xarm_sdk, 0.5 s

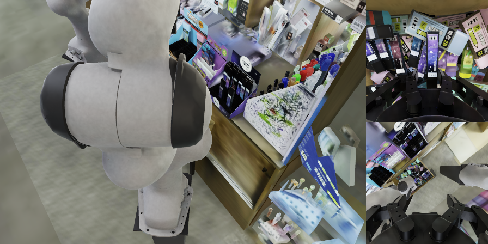R 184 -102 429, -1 -3 -100, -54 -84 3, 85. L 209 63 -218, -1 -2 -100, -8 100 -1, 42. Camera -125 -739 925, 27 52 -81, 88 -47 0
right.set_servo_cartesian([184.1, -102.3, 429.2, 178.4, -0.4, -32.8])
right.set_gripper_position(849)
left.set_servo_cartesian([208.5, 63.1, -218.1, -179.2, -0.9, -175.3])
left.set_gripper_position(416)

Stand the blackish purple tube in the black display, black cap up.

left.set_servo_cartesian([190.8, 65.1, -218.4, -179.8, -1.1, -174.5])
left.set_gripper_position(417)
